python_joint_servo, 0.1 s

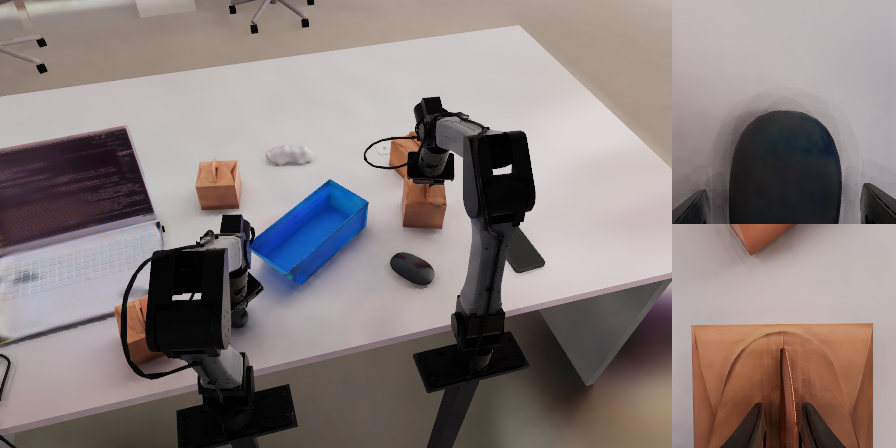R joints -5 102 77 -42 5 12, 412 -284 109, 37 -12 -92, -31 -95 0, 19. L joints -12 77 35 -38 -10 -46, 225 210 30, 21 13 -97, 57 -82 1, 67. Camera -430 149 938, 67 -17 -73, -25 -97 -1
right.servo_j([-0.092, 1.786, 1.338, -0.729, 0.089, 0.207])
right.gripper.move(0.019)
left.servo_j([-0.212, 1.336, 0.611, -0.665, -0.172, -0.806])
left.gripper.move(0.067)

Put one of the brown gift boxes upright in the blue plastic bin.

right.servo_j([-0.092, 1.785, 1.341, -0.732, 0.089, 0.207])
right.gripper.move(0.001)
left.gripper.move(0.068)
